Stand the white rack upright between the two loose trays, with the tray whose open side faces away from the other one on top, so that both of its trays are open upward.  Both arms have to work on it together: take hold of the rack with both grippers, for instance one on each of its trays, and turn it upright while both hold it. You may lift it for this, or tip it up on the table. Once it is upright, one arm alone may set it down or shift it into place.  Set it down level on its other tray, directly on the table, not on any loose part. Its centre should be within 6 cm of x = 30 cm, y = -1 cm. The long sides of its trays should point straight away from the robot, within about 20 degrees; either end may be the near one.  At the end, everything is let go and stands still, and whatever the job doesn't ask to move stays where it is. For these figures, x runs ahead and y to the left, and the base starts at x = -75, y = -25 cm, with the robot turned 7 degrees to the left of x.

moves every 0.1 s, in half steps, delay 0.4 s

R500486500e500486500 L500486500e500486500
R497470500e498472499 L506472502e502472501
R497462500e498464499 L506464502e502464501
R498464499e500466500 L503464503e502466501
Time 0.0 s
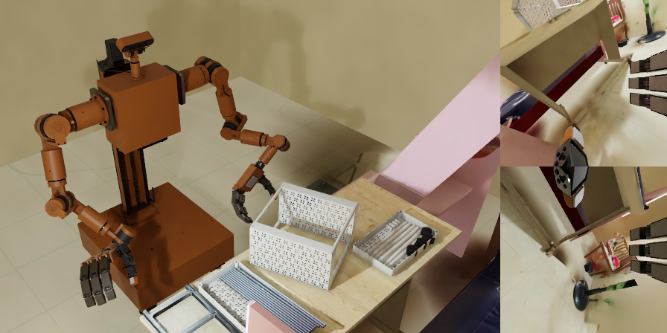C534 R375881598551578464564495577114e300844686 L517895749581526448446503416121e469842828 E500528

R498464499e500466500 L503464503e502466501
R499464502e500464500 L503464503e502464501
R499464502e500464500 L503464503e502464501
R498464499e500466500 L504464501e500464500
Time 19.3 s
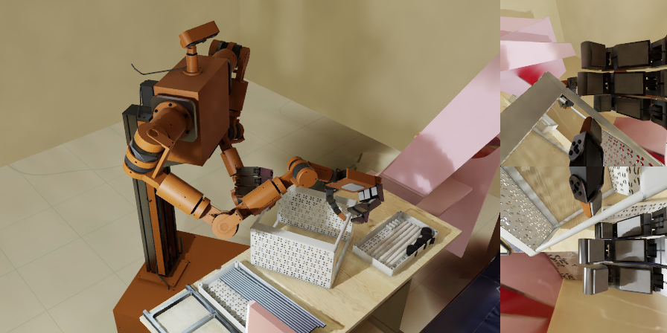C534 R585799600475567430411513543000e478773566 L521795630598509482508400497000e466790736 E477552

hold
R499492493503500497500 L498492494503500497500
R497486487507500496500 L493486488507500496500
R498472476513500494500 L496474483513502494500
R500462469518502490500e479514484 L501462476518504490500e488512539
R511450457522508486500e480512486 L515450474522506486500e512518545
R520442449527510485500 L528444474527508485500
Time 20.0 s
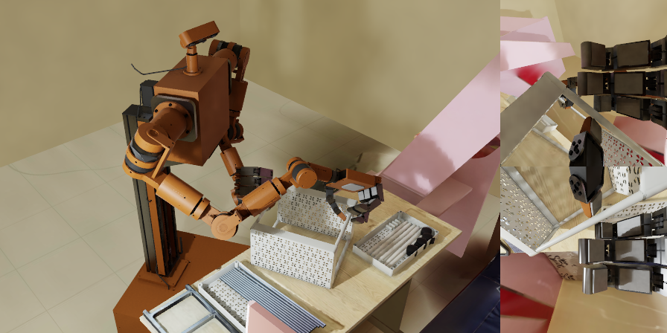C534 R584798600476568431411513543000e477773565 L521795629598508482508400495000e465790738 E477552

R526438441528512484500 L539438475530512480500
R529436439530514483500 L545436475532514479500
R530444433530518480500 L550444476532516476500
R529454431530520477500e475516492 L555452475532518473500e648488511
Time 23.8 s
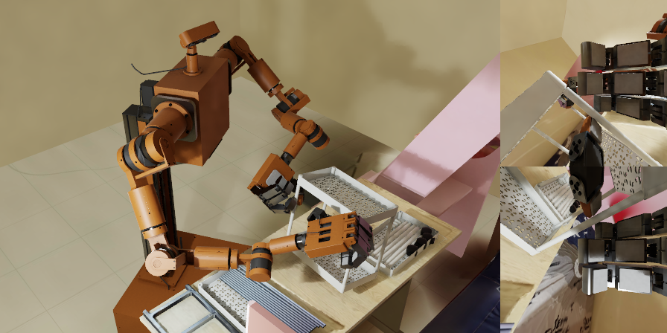C534 R581782550545586524451501587000e432791546 L537782604569477431427479435000e529765735 E477552

R486524483505502493500 L483518486508502494500
R493516488505502496500 L489512491505500496500e505482490
R495512491502500499500 L492508494503500497500e509484495
R498506494 L495502497
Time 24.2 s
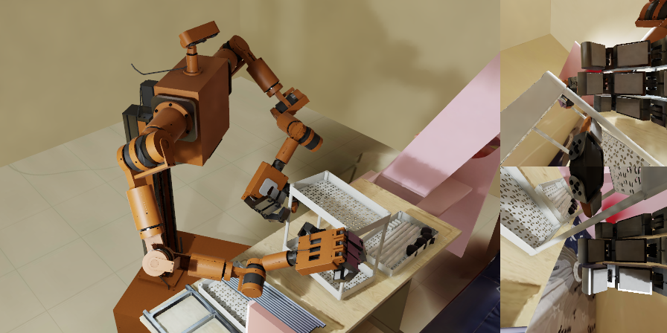C534 R576789545552579532450498587000e429791544 L531788599566477429426492433000e528762729 E477552

R502504496
R502502496
hold
R502504499
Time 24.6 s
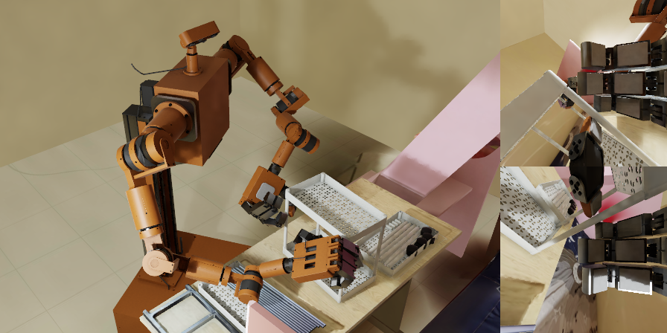C534 R574791543555576535450497587000e428791544 L529790597565477428425497433000e528759727 E477552

hold
R502502496
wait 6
R500502497500502500540 L497500500500500500540
R500502497500502500540 L497500500500500500540
R503500500500500500535 L498500501500500500532
R501500502500500500520 L500500500500500500516
hold
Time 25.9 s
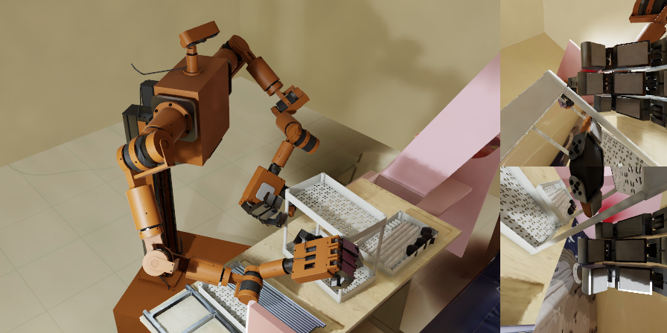C534 R574792542555576534451497587014e428791544 L529790597565477428426497433014e528759727 E477552

hold
hold
hold
hold
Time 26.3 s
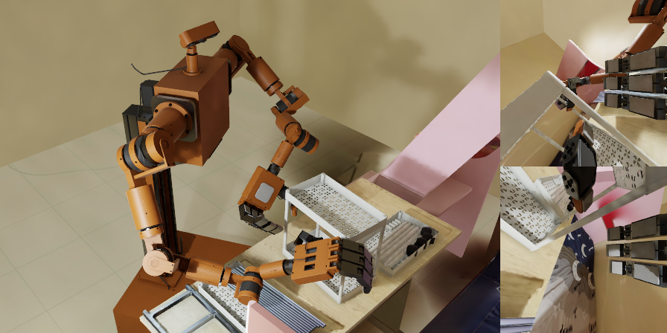C534 R574792541555577532452498588063e428791544 L529790597565477428425497433060e528759727 E477552

R495498497 L494498505
R486494493 L491500511
R470490486 L478500524
R457484476 L470500536
R449482470 L464500544
R444482468 L461500546
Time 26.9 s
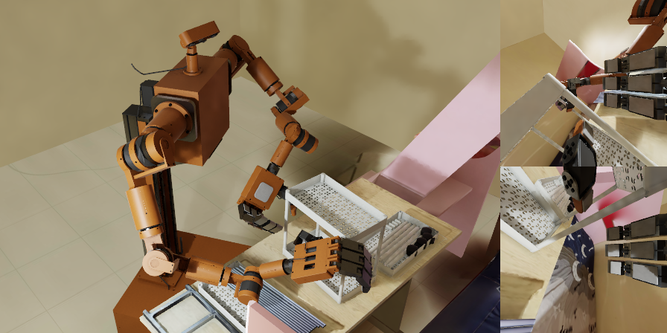C534 R573792541555577532452498588062e427791544 L527790598565477428425496434059e528760728 E477552

R454484473 L465500540
R464488478 L473500533
R474492485 L484502521
R484496490 L489500512
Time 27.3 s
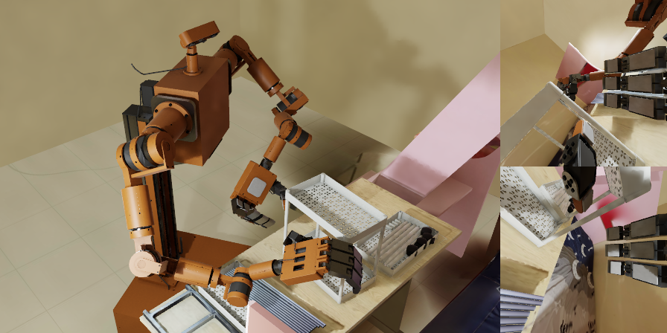C534 R564788537556576533452498587062e419790540 L521789606565478428425496434059e529764734 E477552

R492498496 L495500507
L498500501
Le507492499
Le508492501
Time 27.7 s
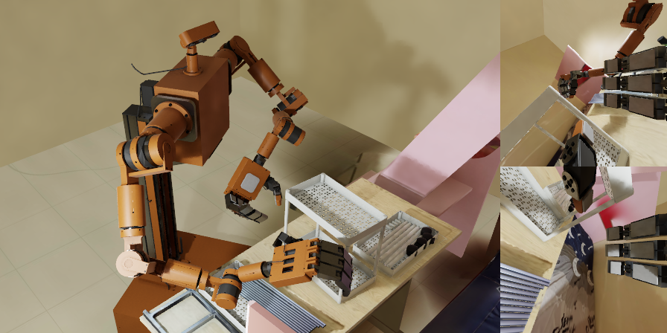C534 R557786532555577532452498588062e411787537 L515790612565478427425496434059e530767739 E477552

hold
hold
hold
hold
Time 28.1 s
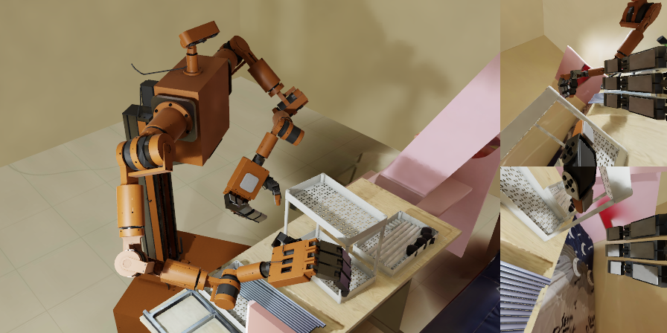C534 R556786532555577532452498588062e411787536 L515790612565477428425497434059e530767739 E477552

hold
hold
hold
hold
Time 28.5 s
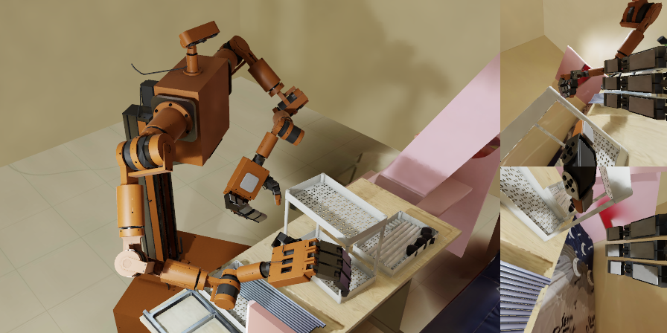C534 R556786532555577532452498588062e410787536 L515790612565477428425496434059e531767740 E477552

hold
hold
hold
hold
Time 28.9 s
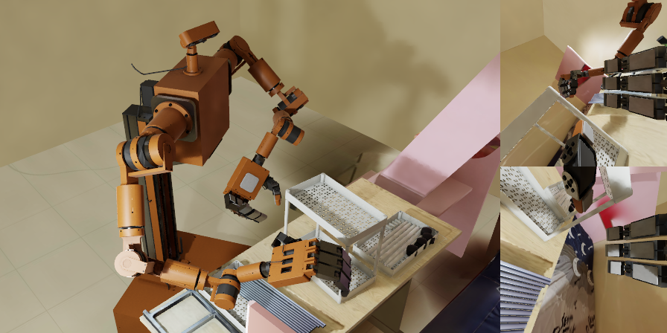C534 R556786532555577532452498588062e410787536 L515790612565477428425497434059e531767740 E477552

hold
hold
hold
hold
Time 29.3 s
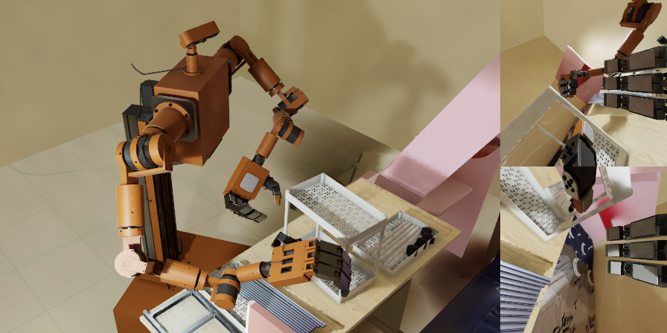C534 R556786532555577532452498588062e410787536 L515790612565477428425497434059e531767740 E477552

done
